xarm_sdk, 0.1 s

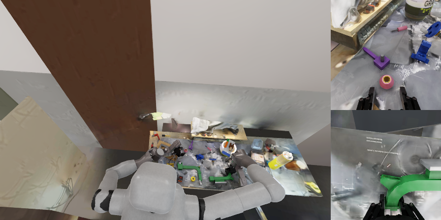R 309 -532 17, -9 -1 -100, -11 99 0, 25. L 455 -166 34, 39 -78 -50, -89 -45 1, 47. Camera -102 -39 1193, 65 4 -76, 8 -100 2
right.set_servo_cartesian([308.6, -532.5, 17.1, -179.9, -5.0, -173.6])
right.set_gripper_position(301)
left.set_servo_cartesian([455.1, -165.8, 34.1, 178.9, -60.1, -62.1])
left.set_gripper_position(568)

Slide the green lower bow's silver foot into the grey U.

right.set_servo_cartesian([308.4, -532.5, 28.4, -180.0, -4.8, -173.5])
right.set_gripper_position(142)
left.set_servo_cartesian([454.9, -166.0, 34.1, 178.9, -60.1, -62.0])
left.set_gripper_position(580)
